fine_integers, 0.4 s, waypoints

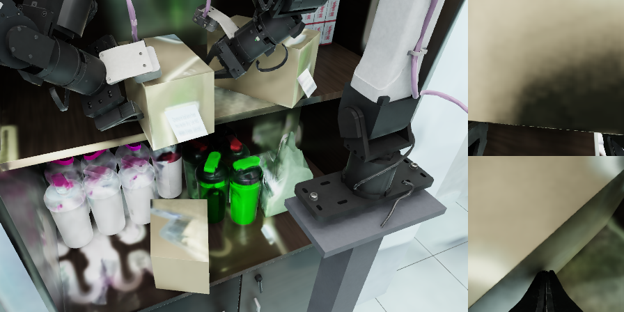R 320 -184 523, 42 65 -64, 79 -61 -10, 0. L 305 -43 519, 47 -61 -64, -82 -3 -58, 85. Camera -287 29 830, 72 -33 -61, -40 -92 3
32046,-18431,52285,-22656,-10439,-9863,0,30461,-4268,51855,18030,-21665,13266,8527

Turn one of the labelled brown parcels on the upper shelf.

31264,-17682,52986,-22036,-10559,-9887,0,30207,-5083,54047,17357,-21264,14022,8446
